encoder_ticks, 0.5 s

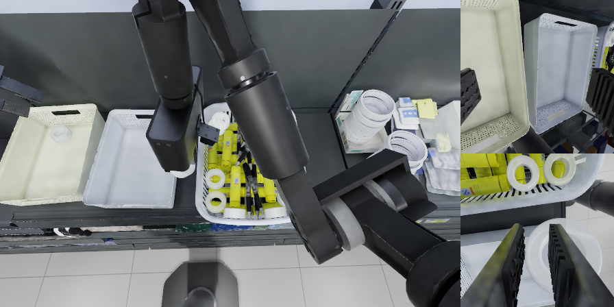R joints -48 96 64 -92 24 135 138, 438 -110 190, -11 4 -99, -99 12 11, 16. L joints -121 -80 117 -107 -51 99 -50, 556 223 199, 12 -58 -80, 1 -81 59, 73. Camera 256 -177 554, 45 -3 -89, -3 -100 2
1500,3146,2777,998,2324,3589,3615,16,669,1137,3384,827,1471,3169,1475,73

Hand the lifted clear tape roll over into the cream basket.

1406,3129,2972,992,2514,3419,3524,0,809,1007,3218,892,1262,3023,1678,72
